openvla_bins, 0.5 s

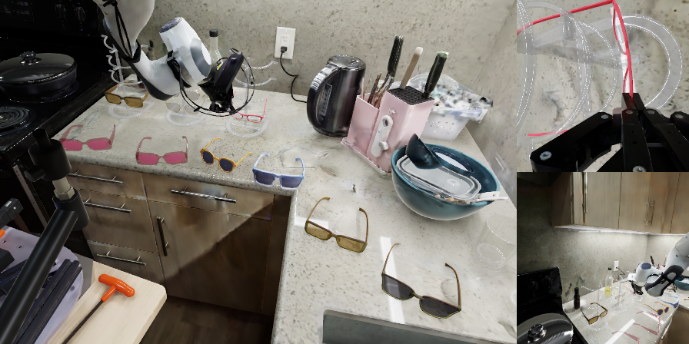R -90 -209 1120, 41 50 76, -36 86 -38, 4. Camera 613, 5 -78 -63

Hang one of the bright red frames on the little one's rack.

128 131 130 133 129 127 0
